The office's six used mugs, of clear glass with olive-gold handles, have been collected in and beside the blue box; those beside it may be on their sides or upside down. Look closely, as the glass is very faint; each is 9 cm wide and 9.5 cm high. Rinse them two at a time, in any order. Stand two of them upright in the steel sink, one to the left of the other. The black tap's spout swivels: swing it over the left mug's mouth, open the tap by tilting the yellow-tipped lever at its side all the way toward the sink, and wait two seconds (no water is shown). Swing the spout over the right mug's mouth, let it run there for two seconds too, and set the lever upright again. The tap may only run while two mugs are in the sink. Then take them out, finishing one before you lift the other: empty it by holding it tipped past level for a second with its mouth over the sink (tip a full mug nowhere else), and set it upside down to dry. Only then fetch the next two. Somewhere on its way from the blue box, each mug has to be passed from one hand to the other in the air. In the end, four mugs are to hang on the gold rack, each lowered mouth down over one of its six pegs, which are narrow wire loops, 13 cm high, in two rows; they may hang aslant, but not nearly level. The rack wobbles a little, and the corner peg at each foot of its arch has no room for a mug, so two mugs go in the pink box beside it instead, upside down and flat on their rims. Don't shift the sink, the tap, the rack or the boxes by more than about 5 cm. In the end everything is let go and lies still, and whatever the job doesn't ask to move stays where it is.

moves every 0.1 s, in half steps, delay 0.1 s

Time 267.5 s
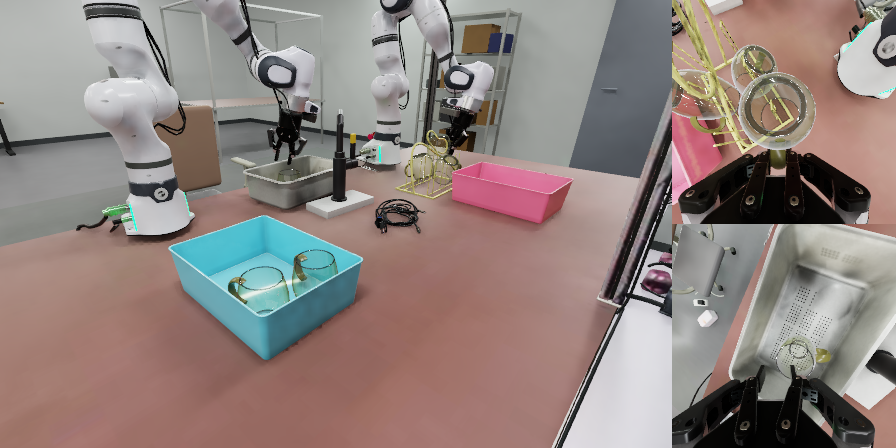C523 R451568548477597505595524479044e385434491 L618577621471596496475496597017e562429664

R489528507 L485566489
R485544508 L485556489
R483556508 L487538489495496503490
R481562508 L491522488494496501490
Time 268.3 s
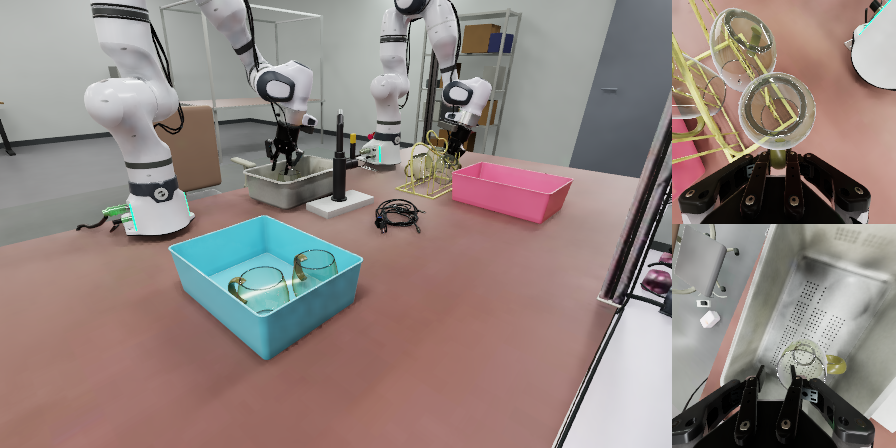C523 R447579549474596508594527480044e394435490 L617589620470595497475495597017e574431656

R495532503495502495500 L490500492496496501528
R495526503495502495500 L491500496496498501528
R496518501495502495500 L491500498498500500528
R500512500494500493500 L492500500500500500518
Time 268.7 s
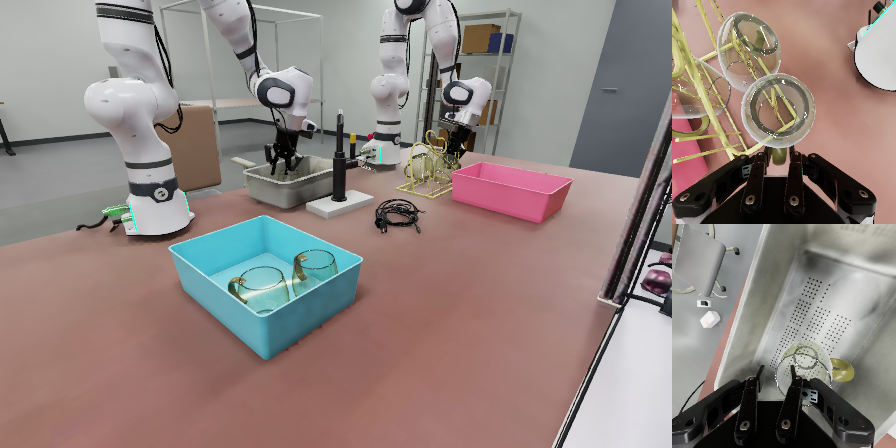C523 R446582550474596508594527480044e397436490 L617589619470595494474497596040e574431656

R500510500494500493500 L494494501500500500506
R500508498492500494500 L497488503
R500508498492500494500 L503470505
R498508500495502495500 L510452506
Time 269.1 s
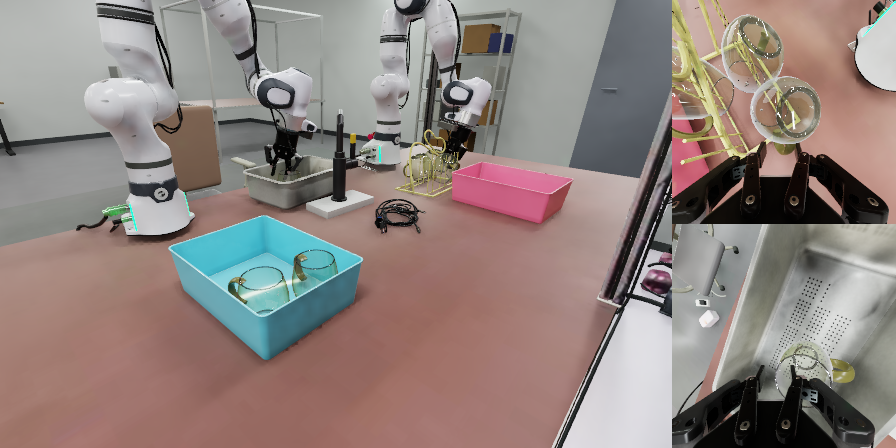C523 R447582550475597507594526480044e398436490 L617589619470595494474497597045e573431656

R500506500497502497460 L514434509
R501504498500502498460 L521426511
R503502495500500500460 L524428517
R503500497500500500472 L523436521
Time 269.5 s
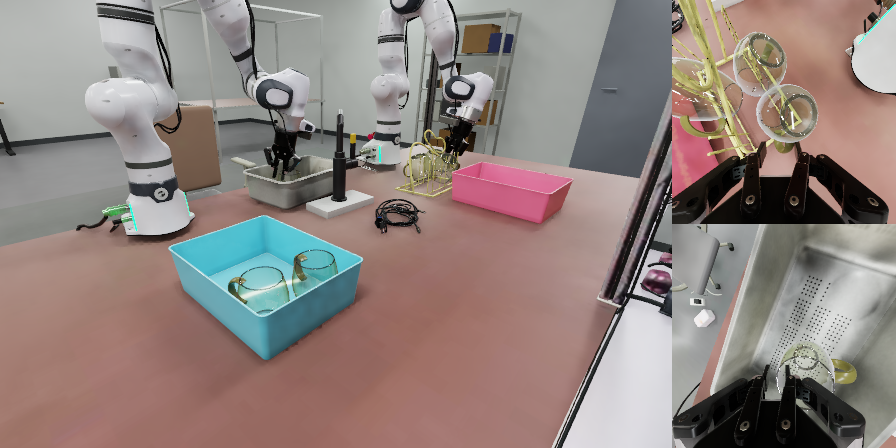C523 R446583550477597505595524479020e398436490 L617583617469595493475499597045e569430659

R502500500500500500488 L520448524506498499500
R500500500500500500492 L518458525508498498500
R500500500500500500492 L516464525508498500500
R500500500500500500492 L516466525508498500500
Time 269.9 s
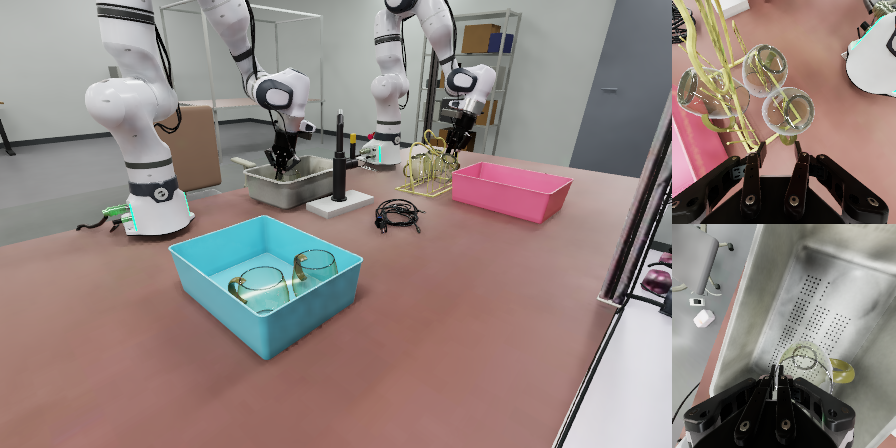C523 R446583550477597505595524479009e398436490 L619577617469595492475500597045e564429662

L514472525508498500500
L516470525508496498500
L516470525506496499500
L514472525506498499500
